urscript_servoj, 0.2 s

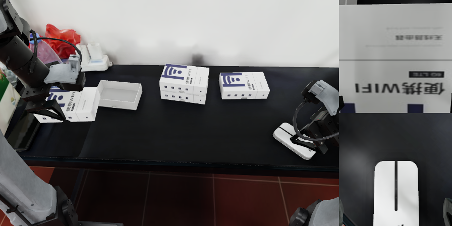R joints -35 87 52 -50 -32 -78, 264 -305 70, 36 40 -84, 71 -71 -3, 97. L joints 22 97 78 -73 15 109, 290 299 117, 6 -26 -96, -100 -7 -5, 86. Camera -88 -4 548, 63 6 -77, 6 -100 -3
servoj([-0.6109, 1.5252, 0.9065, -0.8724, -0.5609, -1.3683]) # right
rq_move(3) # right
servoj([0.3825, 1.7004, 1.3605, -1.2730, 0.2650, 1.8950]) # left
rq_move(32) # left

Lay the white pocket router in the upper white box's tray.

servoj([-0.6220, 1.5198, 0.8703, -0.7925, -0.5931, -1.3545]) # right
rq_move(0) # right
servoj([0.3834, 1.7015, 1.3581, -1.2738, 0.2612, 1.8929]) # left
rq_move(62) # left
